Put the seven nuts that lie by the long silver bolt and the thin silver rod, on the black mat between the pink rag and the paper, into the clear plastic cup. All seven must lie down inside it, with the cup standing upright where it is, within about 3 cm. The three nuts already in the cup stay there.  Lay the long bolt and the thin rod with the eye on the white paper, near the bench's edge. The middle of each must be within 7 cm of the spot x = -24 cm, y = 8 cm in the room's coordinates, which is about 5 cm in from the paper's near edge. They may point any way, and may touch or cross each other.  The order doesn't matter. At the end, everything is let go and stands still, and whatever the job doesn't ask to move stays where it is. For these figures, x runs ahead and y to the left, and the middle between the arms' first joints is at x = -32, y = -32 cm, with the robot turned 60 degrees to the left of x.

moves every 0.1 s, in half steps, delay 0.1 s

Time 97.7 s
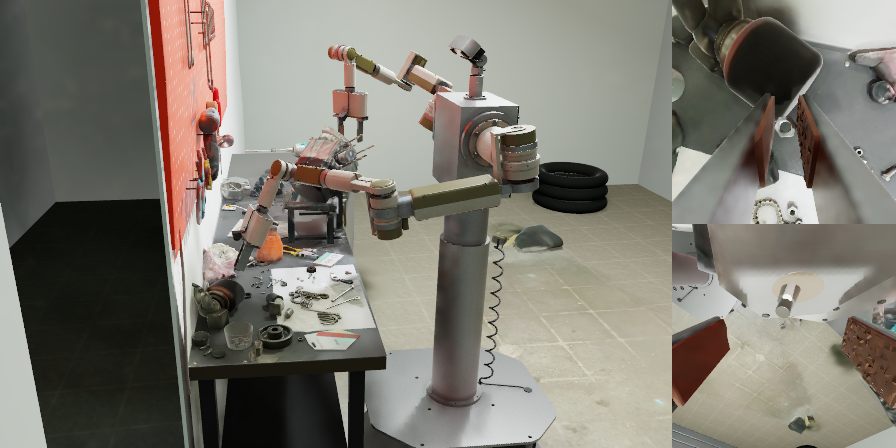C521 R513633832502600502427500568084 L429692664464591482470507595015

L525500314506514481490
L536496327508514485490
L541492347509512489490
L541488373509510491490
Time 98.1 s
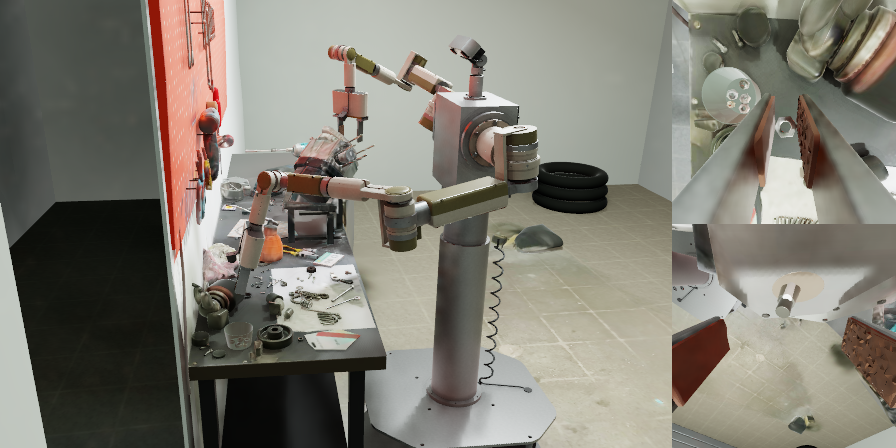C521 R513633832502600502427500568084 L436692625476597492485504599015

L533490409509508495490
L519494448506504499490
L508498477
L503498494
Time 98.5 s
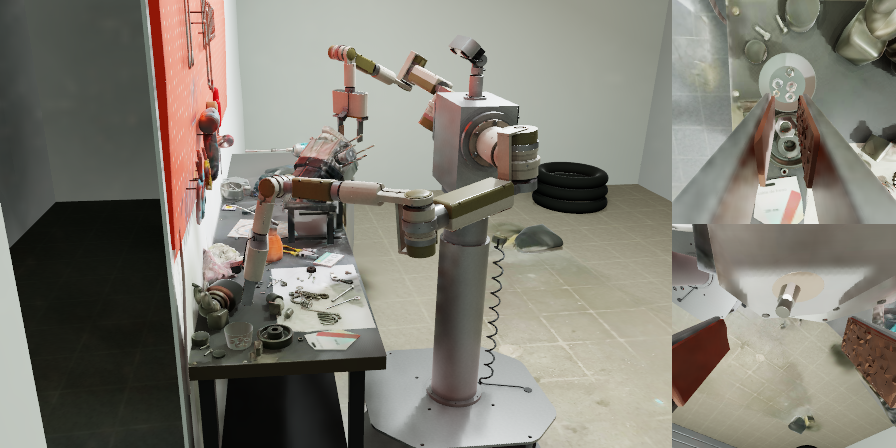C521 R513633832502600502427500568084 L441690612478598498489500599015

hold
hold
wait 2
L490530501
L472596503
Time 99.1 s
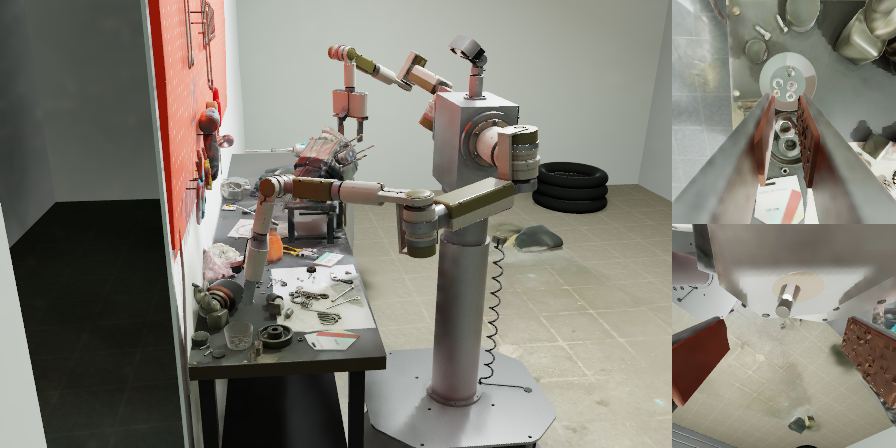C521 R513633832502600502427500568084 L440691613477597498489500599015

L468644501
L483622504
L498554504
L502510500
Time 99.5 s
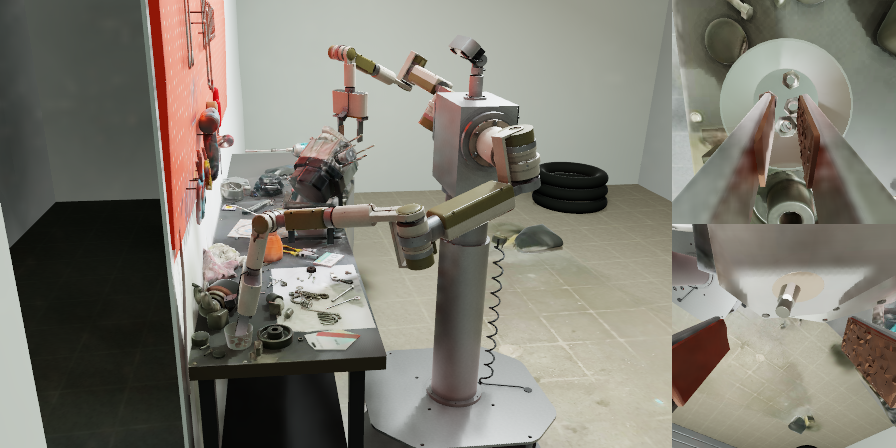C521 R513633832502600502427500568084 L436714613478598498489499599015

hold
hold
hold
L500500500498500500514
L500498500500500500508
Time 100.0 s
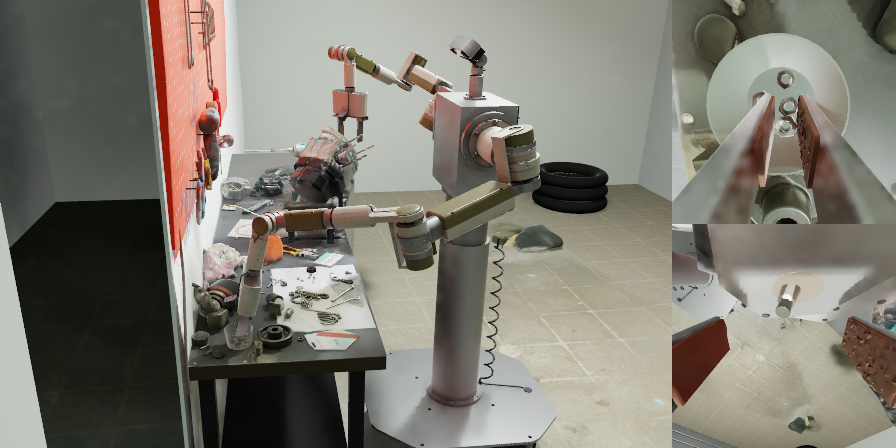C521 R513633832502600502427500568084 L435714613478597498490500599023

L502486500
L504476498
L506474501
L506476501
